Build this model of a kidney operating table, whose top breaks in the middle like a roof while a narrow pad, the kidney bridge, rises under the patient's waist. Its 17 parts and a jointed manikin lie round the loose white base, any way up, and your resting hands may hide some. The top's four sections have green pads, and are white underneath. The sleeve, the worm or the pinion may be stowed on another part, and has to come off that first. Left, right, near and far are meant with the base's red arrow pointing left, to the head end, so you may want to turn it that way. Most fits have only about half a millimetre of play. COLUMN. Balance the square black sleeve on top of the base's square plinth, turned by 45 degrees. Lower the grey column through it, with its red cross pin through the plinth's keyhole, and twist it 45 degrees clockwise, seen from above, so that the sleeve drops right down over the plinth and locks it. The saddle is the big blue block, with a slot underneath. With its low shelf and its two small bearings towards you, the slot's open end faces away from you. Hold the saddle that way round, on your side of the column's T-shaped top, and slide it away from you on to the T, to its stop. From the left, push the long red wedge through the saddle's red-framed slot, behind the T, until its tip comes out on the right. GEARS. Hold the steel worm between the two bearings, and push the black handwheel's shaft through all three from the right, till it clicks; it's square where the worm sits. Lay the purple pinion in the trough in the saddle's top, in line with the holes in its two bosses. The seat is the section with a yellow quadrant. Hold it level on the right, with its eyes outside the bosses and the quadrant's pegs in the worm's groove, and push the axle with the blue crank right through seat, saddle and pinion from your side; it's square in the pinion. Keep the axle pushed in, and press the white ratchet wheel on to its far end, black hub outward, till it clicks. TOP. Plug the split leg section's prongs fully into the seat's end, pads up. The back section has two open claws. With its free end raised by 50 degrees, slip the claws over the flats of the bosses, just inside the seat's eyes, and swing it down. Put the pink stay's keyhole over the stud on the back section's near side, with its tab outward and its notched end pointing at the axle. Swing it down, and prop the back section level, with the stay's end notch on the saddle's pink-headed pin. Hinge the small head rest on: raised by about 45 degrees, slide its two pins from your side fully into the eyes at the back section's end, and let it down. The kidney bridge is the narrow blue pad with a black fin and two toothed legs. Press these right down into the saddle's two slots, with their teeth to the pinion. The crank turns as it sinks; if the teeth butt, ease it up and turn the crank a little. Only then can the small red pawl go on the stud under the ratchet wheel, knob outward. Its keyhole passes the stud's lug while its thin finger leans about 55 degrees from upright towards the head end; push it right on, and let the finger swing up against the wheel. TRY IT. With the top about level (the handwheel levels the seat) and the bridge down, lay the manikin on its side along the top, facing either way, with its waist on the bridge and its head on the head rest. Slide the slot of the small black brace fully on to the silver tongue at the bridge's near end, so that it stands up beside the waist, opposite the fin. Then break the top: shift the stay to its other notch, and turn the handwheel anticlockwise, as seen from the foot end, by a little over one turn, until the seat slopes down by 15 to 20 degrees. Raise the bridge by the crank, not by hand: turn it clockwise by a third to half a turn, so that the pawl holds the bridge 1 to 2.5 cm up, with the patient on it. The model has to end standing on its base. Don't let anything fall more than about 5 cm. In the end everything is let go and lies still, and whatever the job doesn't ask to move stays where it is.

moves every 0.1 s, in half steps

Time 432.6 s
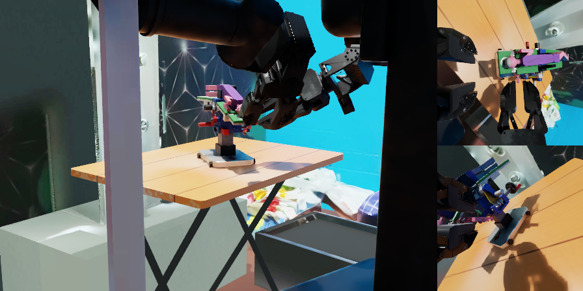C512 R524552578415549521521567428020e627477617 L524551545484571569597500523036e463482457

R527464501479506501500
R509456515470508502500
R497454520466510501500
R489452527468510502500
R489454527466510504500
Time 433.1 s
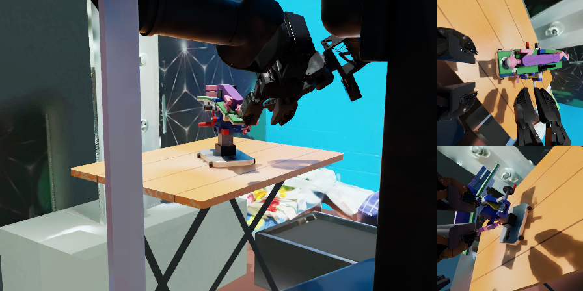C512 R526543581417554513515543411020e638466618 L524551545484571569597500523036e463482457

R492466529468510502500
R492474529468510502500
R492482529466512501500
R492486532466512501500
R492488532468510502500
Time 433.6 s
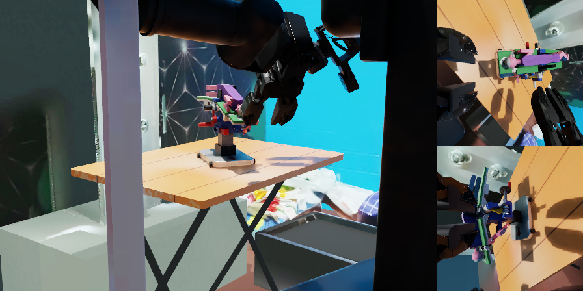C512 R524538587417556502506512401020e646460617 L524551545484571569597500523036e463482457

R494492533469512501500
R495498532467512499500
R493500531466510501500
R495504532466512501500
R495506532467512499500
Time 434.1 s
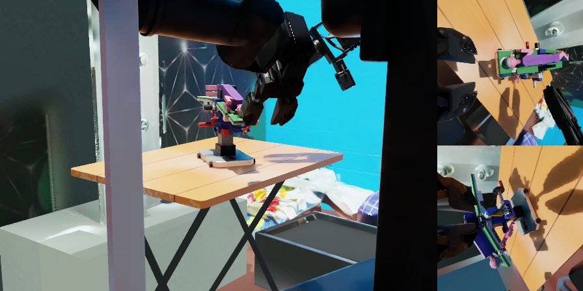C512 R523537593417555491497479402020e648458616 L524551545484571569597500523036e463482457

R496508530467510499500
R496506530469510501500
R496506530467512499500
R496508527464512500500
R495510529466510501500
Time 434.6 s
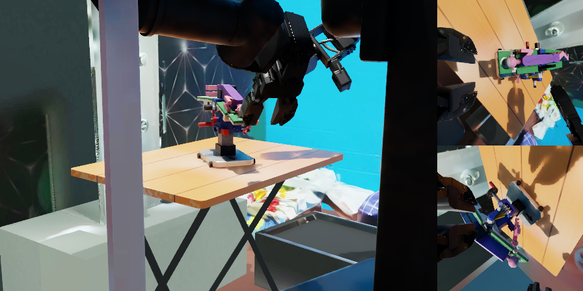C512 R521538599416550482488449415020e647458616 L524551545484571569597500523036e463482457

R496510527467510499500
R496514527467510499500
R496516527467510499500
R497522529466510498500e487522500
R497524526466510498500e486524499
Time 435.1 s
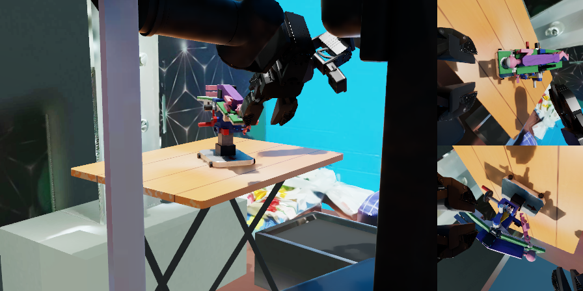C512 R520540605414543474482425437020e644461617 L524551545484571569597500523036e463482457

R496526527466512498500
R496528527467510499500
R499536527467510499500
R499546527466510498500
R500550526468510498500
